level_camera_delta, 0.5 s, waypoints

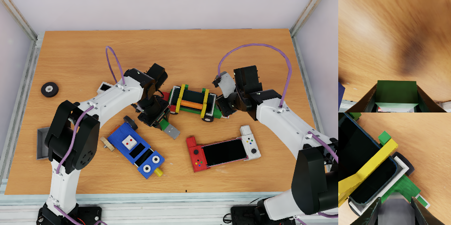R 190 775 382, -27 86 43, 85 0 53, 30. L -17 816 309, 36 90 -23, 63 -5 78, 34. Camera 863, 1 92 40, 100 -1 0

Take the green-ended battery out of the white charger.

R500500500500500500486 L499532487491500500485
